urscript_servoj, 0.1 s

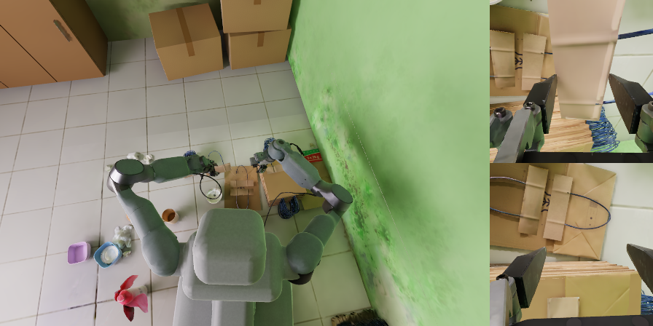R joints -5 53 -41 80 -6 -17 -67, 530 -91 257, 9 32 -94, 94 29 19, 73. L joints -26 -51 101 -89 116 -23 -6, 522 135 204, 29 -29 -91, 93 32 19, 47. Camera -11 -21 1550, 40 -1 -92, 3 -100 2
servoj([-0.0913, 0.9311, -0.7173, 1.3987, -0.0985, -0.3039, -1.1613]) # right
rq_move(71) # right
servoj([-0.4582, -0.8865, 1.7678, -1.5585, 2.0175, -0.4027, -0.1074]) # left
rq_move(137) # left

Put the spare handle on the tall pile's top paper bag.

servoj([-0.0888, 0.9807, -0.7275, 1.4111, -0.1125, -0.3712, -1.1544]) # right
rq_move(69) # right
servoj([-0.4659, -0.9225, 1.7432, -1.5907, 1.9802, -0.4581, -0.0769]) # left
rq_move(163) # left
